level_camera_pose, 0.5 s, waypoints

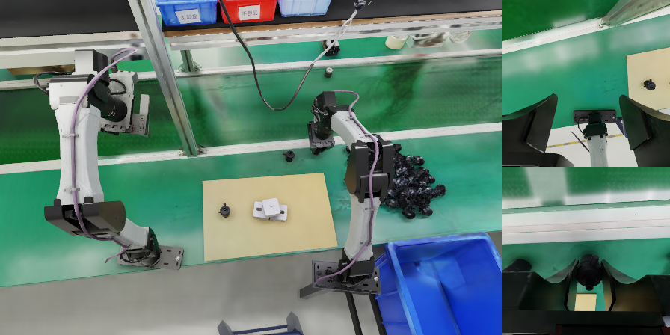R 269 921 576, -2 96 27, 100 0 7, 31. L -315 648 456, 7 90 43, 99 -3 -10, 87. Camera 947, 2 88 47, 100 -2 0
R567730394498596527600500507031 L421662364507590543599497490087

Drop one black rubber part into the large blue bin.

R566718395497594533600500508000
